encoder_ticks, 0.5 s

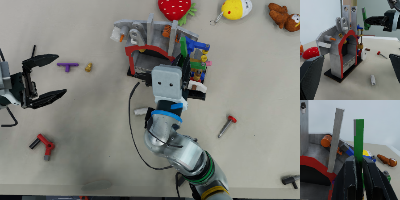R joints -43 -10 25 -40 37 69 -73, 345 -110 211, 96 -28 0, -27 -93 26, 9. L joints -25 63 -7 24 -65 -8 -73, 326 155 180, 33 -94 12, -94 -33 0, 81. Camera 80 -42 663, 36 0 -93, 0 -100 0
1554,1940,2338,1597,2472,2832,1223,9,1767,2763,1974,2319,1306,1961,1212,81

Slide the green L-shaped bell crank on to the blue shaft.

1559,1937,2341,1592,2475,2830,1222,0,1767,2763,1974,2319,1306,1961,1212,82
